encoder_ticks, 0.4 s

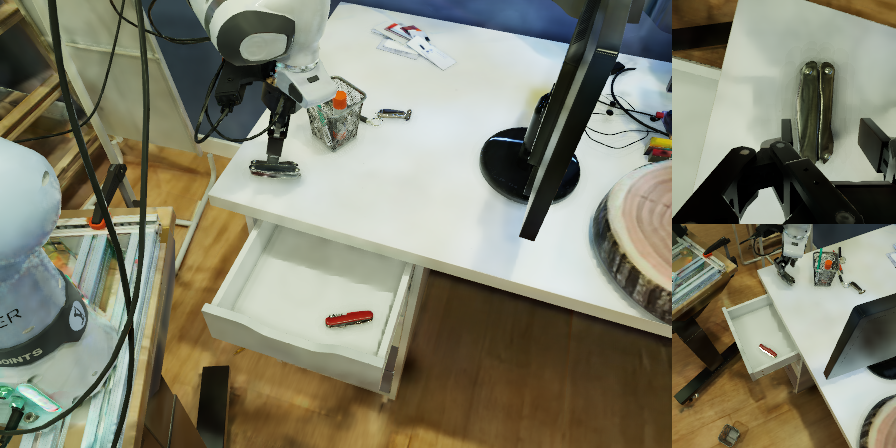R joints 73 29 -17 -129 37 147 33, 269 415 65, -20 2 -98, 12 99 0, 52. Camera 336 -319 749, 4 62 -78, 100 -6 0
2878,2379,1853,576,2465,3719,2419,52

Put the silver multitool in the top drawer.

2864,2415,1874,589,2488,3739,2399,52
